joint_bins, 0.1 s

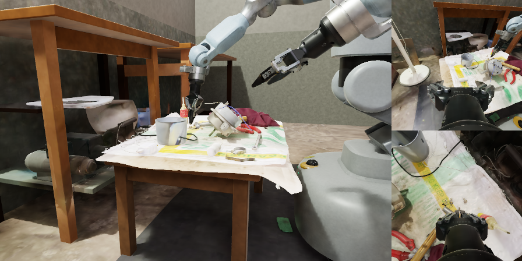R joints 26 76 -107 47 80 -30 -32, 626 -135 22, 9 16 -98, 87 -50 0, 6. L joints 109 -79 -71 -135 -16 33 42, 291 324 204, 77 -23 -59, -27 -96 3, 104. Camera 237 983 230, 31 -93 -20, -95 -31 -1

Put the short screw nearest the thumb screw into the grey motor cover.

135 123 134 145 135 124 141 0 128 128 128 128 128 128 128 255
